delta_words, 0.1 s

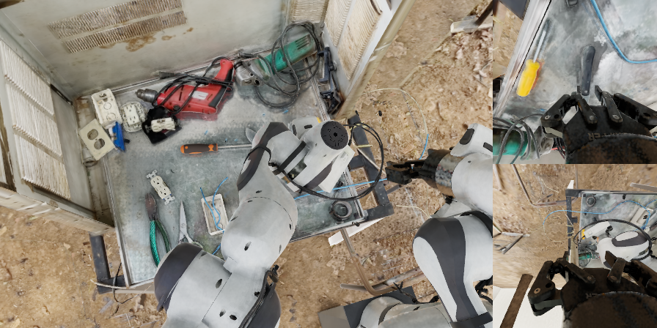R 340 861 268, -13 89 43, -95 0 -30, 88. L 135 1225 371, -18 98 10, -54 -1 -84, 39. Camera 1255, 0 96 29, 100 0 0

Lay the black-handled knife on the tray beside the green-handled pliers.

L right 1 down 13 away 2 tipaway 0 open 1
